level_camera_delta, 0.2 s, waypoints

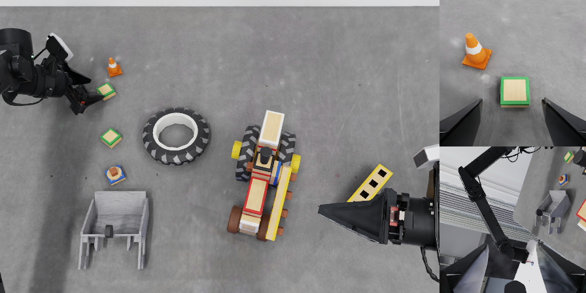R 140 462 180, -96 20 21, 26 91 31, 46. L -277 684 556, 56 70 44, 61 0 -79, 57. Camera 716, 1 86 51, 100 -1 0

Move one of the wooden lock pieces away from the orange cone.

L506508503500500500501
